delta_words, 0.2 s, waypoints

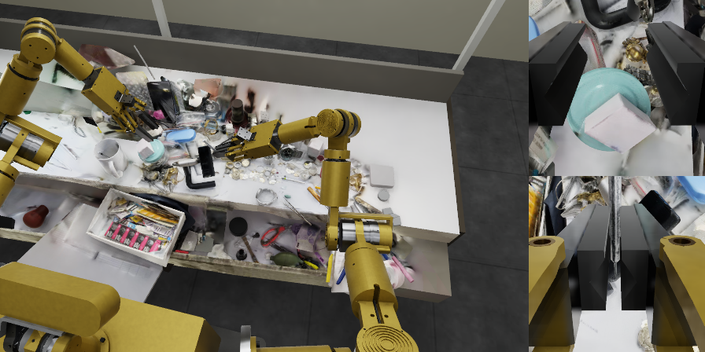R -129 899 604, -73 64 23, 29 -1 96, 5. L -339 900 675, 44 89 -7, -17 1 -98, 33. Camera 1099, 0 87 50, 100 0 0

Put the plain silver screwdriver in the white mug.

R close 5 L right 114 up 40 near 36 tipnear 3 cw 5 tipright 9 open 1
